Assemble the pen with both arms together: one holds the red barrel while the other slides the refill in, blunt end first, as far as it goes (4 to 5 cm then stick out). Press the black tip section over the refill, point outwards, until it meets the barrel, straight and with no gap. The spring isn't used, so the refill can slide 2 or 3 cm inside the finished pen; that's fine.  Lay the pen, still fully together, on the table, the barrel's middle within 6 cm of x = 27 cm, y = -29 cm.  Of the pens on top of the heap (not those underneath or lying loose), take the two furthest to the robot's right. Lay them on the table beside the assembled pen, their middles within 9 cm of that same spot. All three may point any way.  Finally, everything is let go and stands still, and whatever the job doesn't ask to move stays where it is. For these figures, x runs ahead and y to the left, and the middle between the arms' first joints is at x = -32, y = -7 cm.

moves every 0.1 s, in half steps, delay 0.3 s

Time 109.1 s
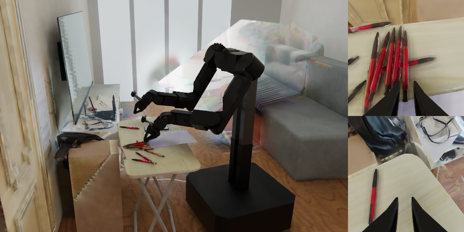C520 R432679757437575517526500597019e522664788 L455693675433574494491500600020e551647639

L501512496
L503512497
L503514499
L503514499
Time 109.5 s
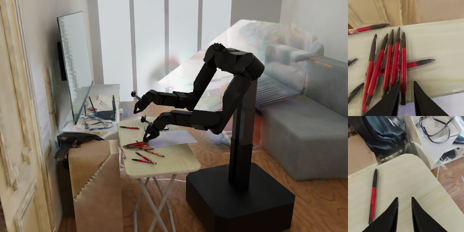C520 R432679757437575517526500597019e522664788 L454693675433574494492500600020e551647640

L505512498
L504510499
L504510499
L504510499
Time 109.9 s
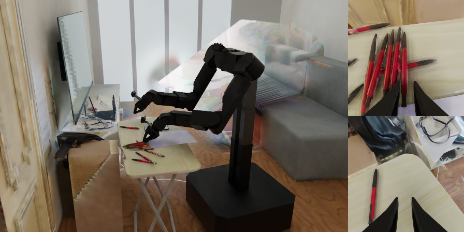C520 R432679757437575517526500597019e522664788 L453694675432573494491500600020e550647640

L506510500
L506508500
L504508499
L504508499
L504506499
L504508499
L504508499
L504508499
L504508499
L504508499
L503506499
L503504499
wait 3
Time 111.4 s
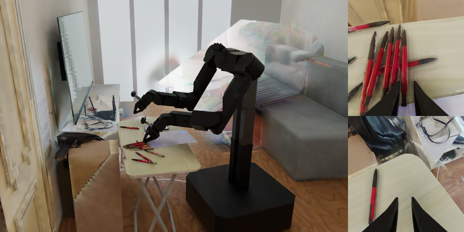C520 R432679757437575517526500597019e522664788 L454695675433574494491500600020e551648640

hold
L497502501
L496506501
L496506501502498501479
L498502499503498499479
L501502503501500498491
L500500500500500500492
L498500499500500500492
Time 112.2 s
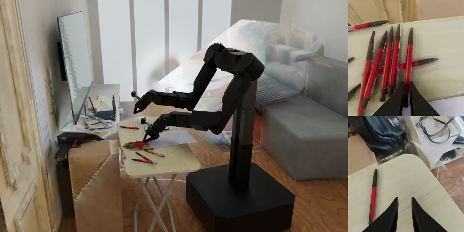C520 R432679757437575517526500597019e522664788 L454696675433574494491500600008e551648641

L499500497500500500492
L501480498
L503460497
L499436504
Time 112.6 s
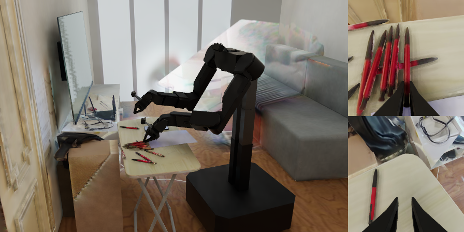C520 R432679757437575517526500597019e522664788 L454696675433574494491500600008e551648641

L491422507
L474430535498514510492
L462446563500528513492
L463476589501532509492
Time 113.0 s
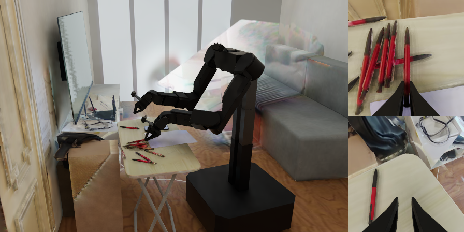C520 R432679757437575517526500597019e522664788 L456692677436577495491499600008e550647640

L458488610502534507492
L456496610500534506492
L456498592498530506492e459488555
L460504575498530506492e463484548
